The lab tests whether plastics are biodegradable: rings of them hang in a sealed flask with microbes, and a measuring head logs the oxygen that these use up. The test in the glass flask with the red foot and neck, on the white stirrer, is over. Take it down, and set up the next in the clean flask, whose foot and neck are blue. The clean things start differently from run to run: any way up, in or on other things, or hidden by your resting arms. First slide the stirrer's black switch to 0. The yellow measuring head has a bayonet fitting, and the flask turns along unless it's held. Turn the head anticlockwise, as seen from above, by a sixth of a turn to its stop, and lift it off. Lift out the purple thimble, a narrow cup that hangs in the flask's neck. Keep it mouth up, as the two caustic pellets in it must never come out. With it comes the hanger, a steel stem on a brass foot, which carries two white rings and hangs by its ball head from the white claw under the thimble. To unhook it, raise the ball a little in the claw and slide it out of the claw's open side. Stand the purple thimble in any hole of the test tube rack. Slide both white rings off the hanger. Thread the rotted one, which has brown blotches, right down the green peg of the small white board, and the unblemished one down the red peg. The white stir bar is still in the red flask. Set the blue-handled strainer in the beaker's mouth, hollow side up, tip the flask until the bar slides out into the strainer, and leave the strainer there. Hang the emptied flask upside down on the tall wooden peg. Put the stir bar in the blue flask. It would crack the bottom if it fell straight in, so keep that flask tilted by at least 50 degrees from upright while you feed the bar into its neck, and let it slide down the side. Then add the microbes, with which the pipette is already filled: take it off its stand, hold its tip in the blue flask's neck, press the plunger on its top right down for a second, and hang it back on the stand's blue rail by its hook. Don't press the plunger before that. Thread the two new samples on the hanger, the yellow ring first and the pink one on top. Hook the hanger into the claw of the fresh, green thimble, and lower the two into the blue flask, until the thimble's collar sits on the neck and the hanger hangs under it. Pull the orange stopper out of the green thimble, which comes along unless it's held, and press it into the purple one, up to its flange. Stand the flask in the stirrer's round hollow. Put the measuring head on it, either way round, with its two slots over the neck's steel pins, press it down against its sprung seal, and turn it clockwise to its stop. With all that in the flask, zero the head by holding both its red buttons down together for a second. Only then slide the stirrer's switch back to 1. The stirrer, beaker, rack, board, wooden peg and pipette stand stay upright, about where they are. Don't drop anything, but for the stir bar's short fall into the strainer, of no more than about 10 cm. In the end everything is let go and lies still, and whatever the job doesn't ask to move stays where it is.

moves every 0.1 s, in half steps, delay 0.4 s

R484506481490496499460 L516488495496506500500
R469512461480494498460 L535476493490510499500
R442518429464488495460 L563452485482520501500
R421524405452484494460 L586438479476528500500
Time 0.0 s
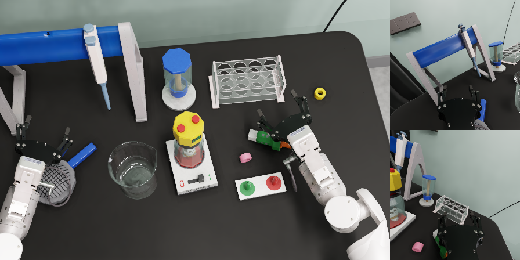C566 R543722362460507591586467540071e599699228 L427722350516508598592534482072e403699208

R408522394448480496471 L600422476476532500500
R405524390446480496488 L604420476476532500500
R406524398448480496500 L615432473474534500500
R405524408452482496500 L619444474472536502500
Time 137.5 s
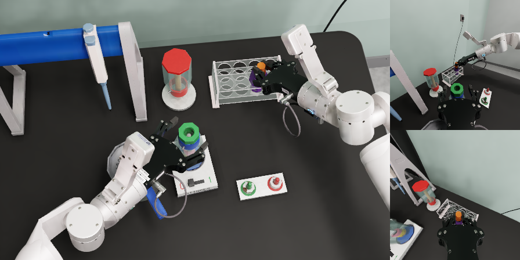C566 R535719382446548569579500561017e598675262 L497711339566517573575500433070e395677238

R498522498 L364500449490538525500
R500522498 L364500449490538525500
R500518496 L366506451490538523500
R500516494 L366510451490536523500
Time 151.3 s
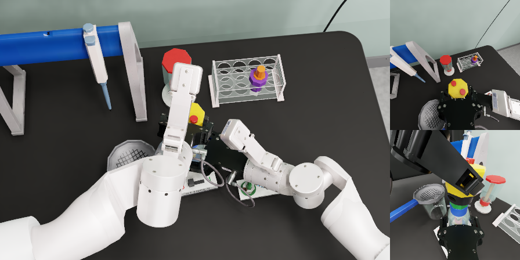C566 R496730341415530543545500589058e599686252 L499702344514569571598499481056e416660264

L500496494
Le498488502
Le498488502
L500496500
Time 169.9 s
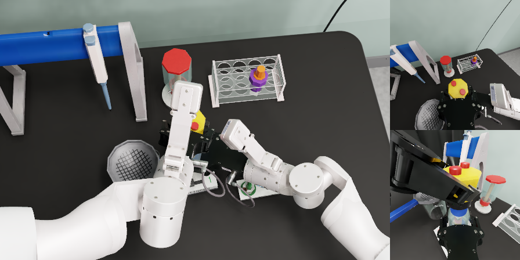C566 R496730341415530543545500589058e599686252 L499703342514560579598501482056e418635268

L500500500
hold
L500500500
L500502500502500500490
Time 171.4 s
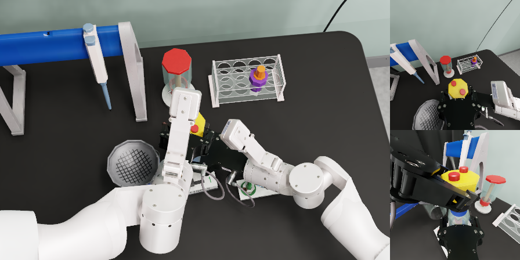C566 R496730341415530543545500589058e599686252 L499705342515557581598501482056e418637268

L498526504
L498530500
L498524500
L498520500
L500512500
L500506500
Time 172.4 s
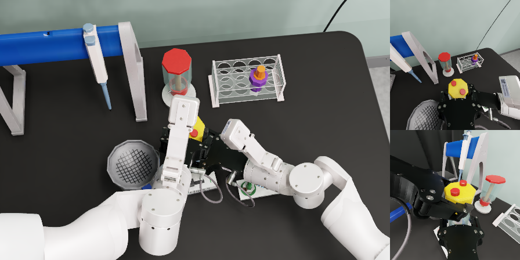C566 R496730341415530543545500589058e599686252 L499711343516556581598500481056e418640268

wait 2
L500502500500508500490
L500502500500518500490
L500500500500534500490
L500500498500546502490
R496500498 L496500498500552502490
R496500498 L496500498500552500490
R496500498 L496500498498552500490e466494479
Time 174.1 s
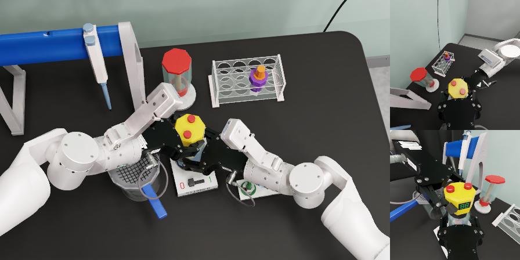C566 R496730341415530543545500589058e599686252 L500711342574556537545500411056e407635263

hold
hold
hold
hold
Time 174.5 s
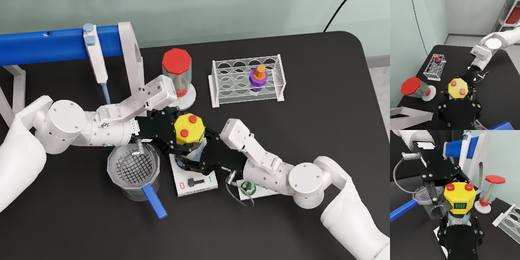C566 R496730341415530544546500589058e599686252 L499711342580557521526500403057e412637265

R500500498500498500514 L500502500502500502516
R500500498500498500514 L500502500502500502516
R502502502500500500511 L500500500500500500512
R506500504 L502496502
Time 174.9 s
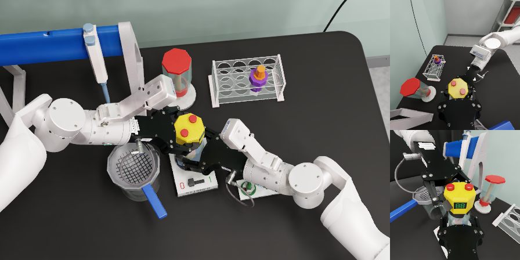C566 R496730341415530544546500589058e599686252 L500711342580556521526500403057e412637265

R506500504 L502496502
R504500504 L502496502
R504500504 L500496502
R523492492 L496476500
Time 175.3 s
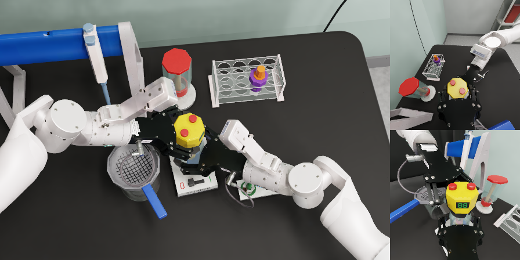C566 R495730340415530542544500590071e599686252 L499712341579557521526500403070e412637265

R544482480 L490456499
R561462471496502496500 L468440495502492498500
R565444467495502490500 L451438488502486498500
R529402484490504477500 L414466473502472498500
R494374502483506466500 L387496463502458498500
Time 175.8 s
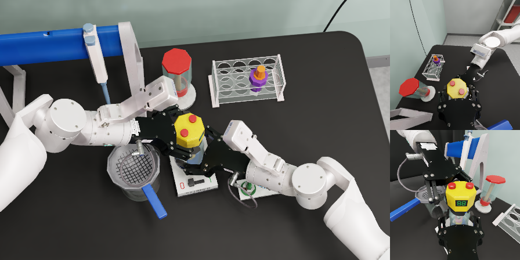C566 R500729339415530543545500589071e603683250 L499709341579557521526500403070e409635263

R469342512485502465500 L372516449500454498500e385514390
R469346515487502465500 L376514448500454496500e399528383
R456402522494500479500 L378510452503452492500
R443460529 L380514450502454494500
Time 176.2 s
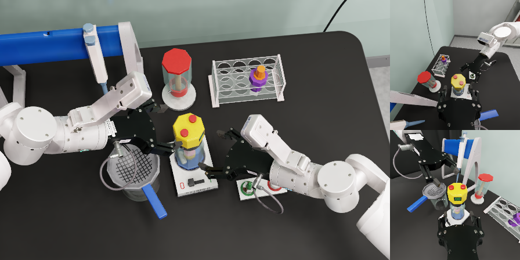C566 R507714335423549541548502588071e610674250 L483702337574556538545502411070e395630252

R468506517 L378514450500454496500
R490506503 L378512452500454496500
L379514454502454496500e470538377
L383514454502456496500e481536384
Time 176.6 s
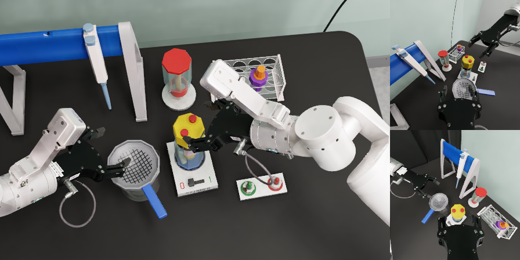C566 R499695339433563538549500587071e604667261 L458705328558553562572502431070e378634229

L411514461500466496500
L436510471500476496500
Re504486504 L471504486500488498500
Re504486504 L489506493
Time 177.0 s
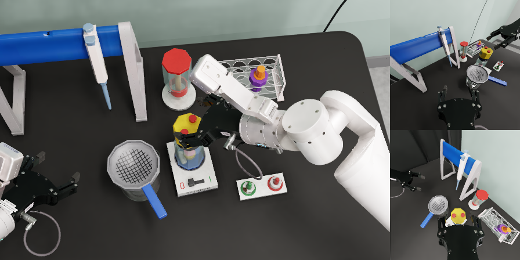C566 R498695340433563538549500587071e602668264 L434707320536551578590501457070e371639209

hold
hold
hold
hold
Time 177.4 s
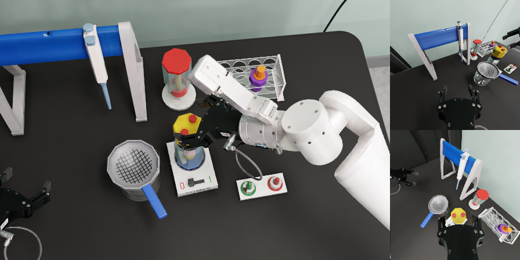C566 R498696340433564538549500587071e602667264 L426708316528550582594500467070e371641199

hold
hold
hold
hold
R498506502500500500460
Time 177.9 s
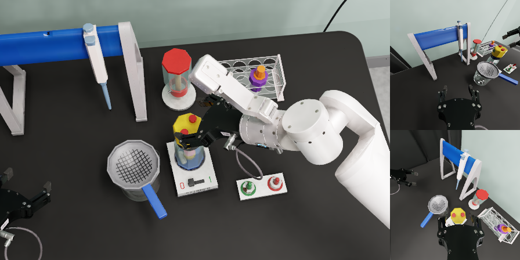C566 R498695340433564538549500587071e602666264 L426708316528550582594500467070e371641199

R496510504500498500460
R494514503500498498466
R494514502500498498485
R494512502500496500495
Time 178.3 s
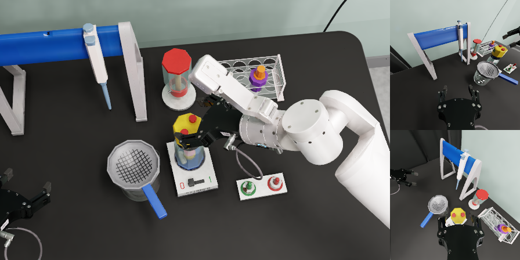C566 R498696340433563538549500587060e602666264 L426708316528550582594500467070e371641199

R494512502
R496518502
R496524500
R498528498
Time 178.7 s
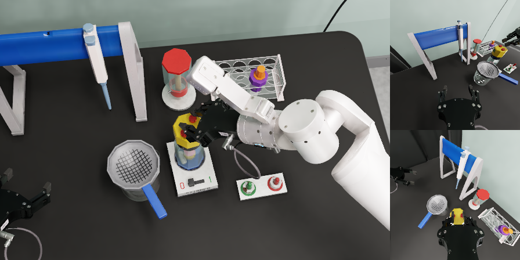C566 R497698341432564537548500588026e601666264 L426708316528550582594500467070e371641199

R498528496
R498520496
R500514496
R500508496
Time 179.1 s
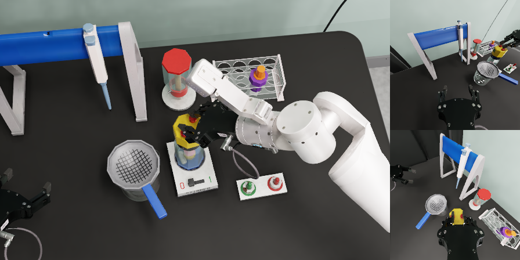C566 R497702341432563537547499588026e601667264 L426708316528550582594500467070e371641199

R500508496
R500508496
R500508496
R500508498
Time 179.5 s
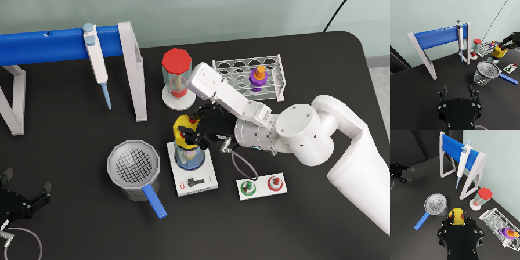C566 R496703342432563537547499588026e601668264 L426708316528550582594500467071e371641199

R500508498
R500506496
R500506496
R500506496
R502508498
R500506498
R500506498
R500506496
R502506498
R502506498
R502506498
R502506498
R502506498
R502506498
R502490496498498498474
R502472496498498498474
R529454486500500500486
R556444473
R538474457504508502500
R503512440502512502500
R477566438500516502500
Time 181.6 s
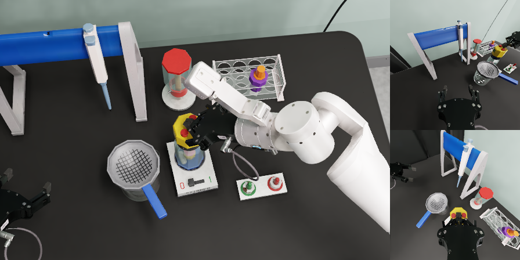C566 R498701339433565535546501589000e603667263 L426708316528550582594500467071e371641199

R475596458502524502500
R468614455498526504500
R466614453498524504500
R463610463498522504500
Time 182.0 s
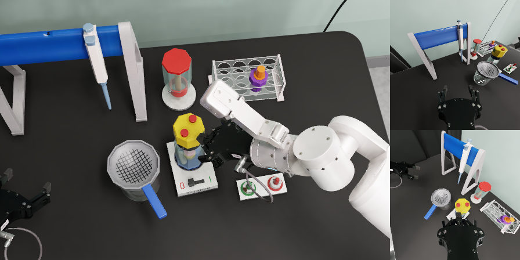C566 R502703330437564543555499584000e608671256 L426708316528550582594500467071e371641199

R462608475498522502500
R466576499498512502500
R469546515
R484510525
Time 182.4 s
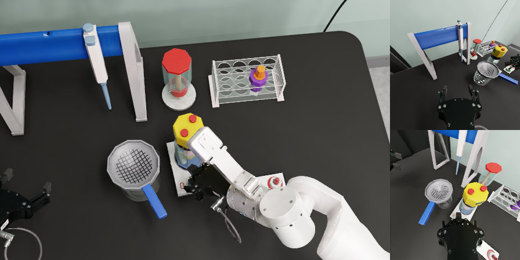C566 R497727323445564554569499572000e603683250 L426708316528550582594500467071e371641199

R493496513
R497488508
R499490508
R499490508
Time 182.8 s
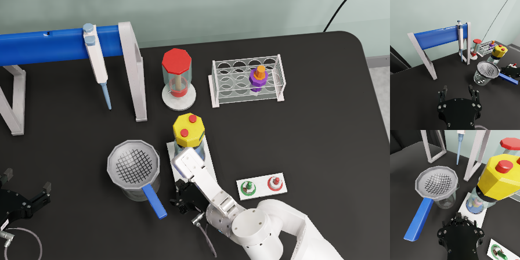C566 R491739323448565555573500569000e597690249 L426708316528550582594500467071e371641199

R497490508
R500492506
R500494504
R500496504
hold
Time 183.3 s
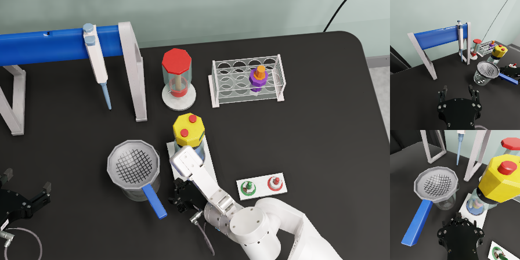C566 R491739324447564555573500569000e596690249 L426708316528550582594500467071e371641199

hold
hold
hold
R504518502
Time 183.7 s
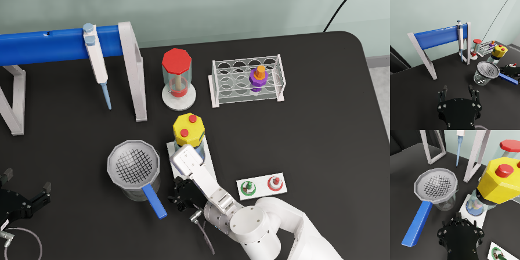C566 R491738324447564556573500569000e596690249 L426708316528550582594500467071e371641199

R506538502
R520538500
R532524501
R538510507
R538508507
R524504504
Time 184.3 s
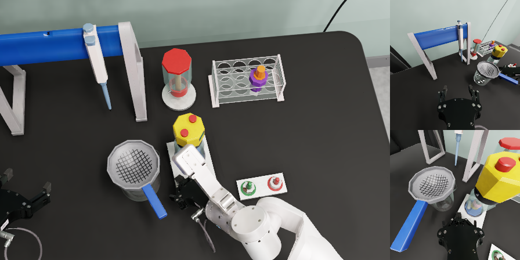C566 R492742325447563556573501569000e597690249 L426708316528550582594500467071e371641199

R510504501
R496494496
R488484495
R484472495
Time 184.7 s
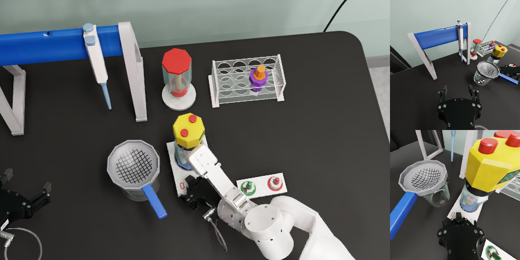C566 R498743327447563556573500569000e600688248 L426708316528550582594500467071e371641199

R486468497
R494480500
R498494498
hold
